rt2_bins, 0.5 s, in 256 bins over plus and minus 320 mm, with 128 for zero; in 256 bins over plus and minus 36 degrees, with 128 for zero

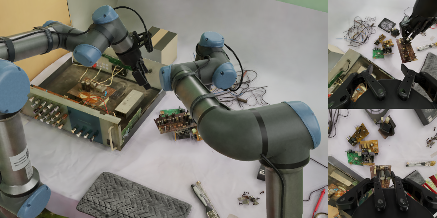R 526 -38 178, -13 11 -98, -68 -74 1, 37. L 546 148 252, 25 -36 -90, -82 -58 0, 88. Camera -581 -507 1307, 65 34 -68, 46 -89 0

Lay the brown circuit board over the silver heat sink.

0 140 116 150 128 128 74 255 128 128 128 128 128 128 1
